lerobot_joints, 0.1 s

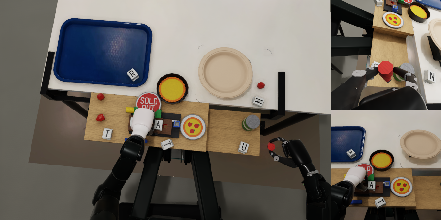R joints 1 -51 -8 -12 -1 0 29, 371 -328 119, 18 71 -68, 96 2 27, 25, tips 0 100 182, 1 140 180, -8 100 123, -30 101 120, -51 110 120. L joints -23 11 -15 -20 81 8 -65, 427 129 36, 4 -33 -94, 100 -1 4, 13, tips 12 111 183, 11 142 183, 14 106 127, 37 110 123, 59 116 121. Camera 226 54 1233, 22 2 -98, 9 -100 0
{"right_j1.pos": 1.0, "right_j2.pos": -50.7, "right_j3.pos": -8.1, "right_j4.pos": -11.6, "right_j5.pos": -1.4, "right_j6.pos": -0.1, "right_j7.pos": 29.3, "right_grip.pos": 35, "right_thumb_x.pos": -0.2, "right_thumb_y.pos": 100.3, "right_thumb_z.pos": 182.2, "right_index_x.pos": 1.0, "right_index_y.pos": 140.5, "right_index_z.pos": 179.7, "right_middle_x.pos": -7.9, "right_middle_y.pos": 100.3, "right_middle_z.pos": 123.4, "right_ring_x.pos": -29.7, "right_ring_y.pos": 100.9, "right_ring_z.pos": 120.0, "right_little_x.pos": -51.3, "right_little_y.pos": 110.0, "right_little_z.pos": 120.0, "left_j1.pos": -22.9, "left_j2.pos": 10.8, "left_j3.pos": -15.3, "left_j4.pos": -19.9, "left_j5.pos": 80.9, "left_j6.pos": 8.0, "left_j7.pos": -64.7, "left_grip.pos": 17, "left_thumb_x.pos": 11.8, "left_thumb_y.pos": 111.4, "left_thumb_z.pos": 182.8, "left_index_x.pos": 11.2, "left_index_y.pos": 142.3, "left_index_z.pos": 183.0, "left_middle_x.pos": 14.4, "left_middle_y.pos": 105.7, "left_middle_z.pos": 127.1, "left_ring_x.pos": 36.8, "left_ring_y.pos": 110.2, "left_ring_z.pos": 123.0, "left_little_x.pos": 58.9, "left_little_y.pos": 116.0, "left_little_z.pos": 120.7}

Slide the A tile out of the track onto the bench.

{"right_j1.pos": 1.0, "right_j2.pos": -50.7, "right_j3.pos": -8.1, "right_j4.pos": -11.6, "right_j5.pos": -1.4, "right_j6.pos": -0.1, "right_j7.pos": 29.3, "right_grip.pos": 13, "right_thumb_x.pos": -0.1, "right_thumb_y.pos": 99.4, "right_thumb_z.pos": 182.5, "right_index_x.pos": 1.0, "right_index_y.pos": 140.7, "right_index_z.pos": 179.8, "right_middle_x.pos": -7.9, "right_middle_y.pos": 100.3, "right_middle_z.pos": 123.4, "right_ring_x.pos": -29.7, "right_ring_y.pos": 100.9, "right_ring_z.pos": 120.0, "right_little_x.pos": -51.3, "right_little_y.pos": 110.0, "right_little_z.pos": 120.0, "left_j1.pos": -23.3, "left_j2.pos": 7.1, "left_j3.pos": -14.8, "left_j4.pos": -19.1, "left_j5.pos": 83.6, "left_j6.pos": 7.3, "left_j7.pos": -65.6, "left_grip.pos": 19, "left_thumb_x.pos": 11.8, "left_thumb_y.pos": 111.4, "left_thumb_z.pos": 182.8, "left_index_x.pos": 11.2, "left_index_y.pos": 142.3, "left_index_z.pos": 183.0, "left_middle_x.pos": 14.4, "left_middle_y.pos": 105.7, "left_middle_z.pos": 127.1, "left_ring_x.pos": 36.8, "left_ring_y.pos": 110.2, "left_ring_z.pos": 123.0, "left_little_x.pos": 58.9, "left_little_y.pos": 116.0, "left_little_z.pos": 120.7}
